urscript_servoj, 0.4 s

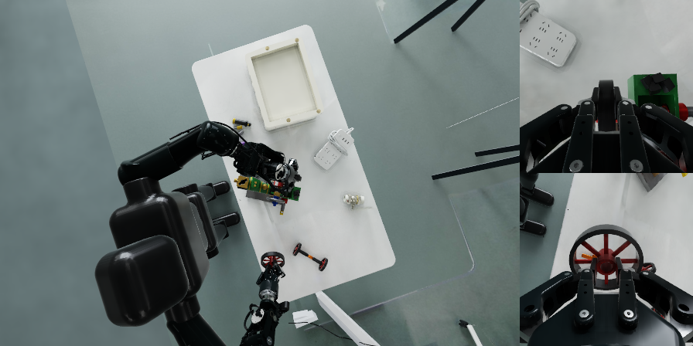R joints 68 -64 -32 103 13 6 -3, 277 -255 100, 30 46 -84, 88 20 43, 28. L joints -92 8 24 -63 -130 27 -15, 488 66 161, 40 -24 -89, -54 -84 -1, 21. Camera 334 84 1414, 1 4 -100, 95 -32 0
servoj([1.1873, -1.1241, -0.5553, 1.8056, 0.2288, 0.1091, -0.0521]) # right
rq_move(173) # right
servoj([-1.6045, 0.1472, 0.4260, -1.1075, -2.2648, 0.4780, -0.2583]) # left
rq_move(195) # left

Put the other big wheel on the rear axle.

servoj([1.0265, -1.0197, -0.5074, 1.6662, 0.2877, 0.3448, 0.1969]) # right
rq_move(255) # right
servoj([-1.6047, 0.1473, 0.4245, -1.1098, -2.2651, 0.4800, -0.2531]) # left
rq_move(255) # left
